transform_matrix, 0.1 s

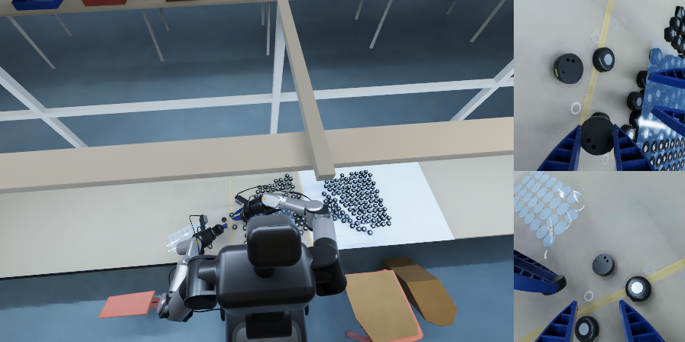R 363 131 72, -3 77 -64, 86 -31 -40, 36. L 311 194 57, 51 -54 -67, 24 -65 72, 25. Camera -95 21 1420, 49 -3 -87, -8 -100 -1
right matrix: 0.505 0.863 -0.029 0.363 0.566 -0.306 0.765 0.131 0.651 -0.403 -0.643 0.072; gripper: 0.036
left matrix: 0.825 0.240 0.513 0.311 0.527 -0.655 -0.542 0.194 0.206 0.717 -0.666 0.057; gripper: 0.025

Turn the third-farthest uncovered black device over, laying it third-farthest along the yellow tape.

right matrix: 0.455 0.890 -0.042 0.370 0.635 -0.291 0.715 0.136 0.624 -0.352 -0.697 0.069; gripper: 0.037
left matrix: 0.833 0.185 0.521 0.314 0.478 -0.715 -0.511 0.196 0.278 0.674 -0.684 0.052; gripper: 0.014
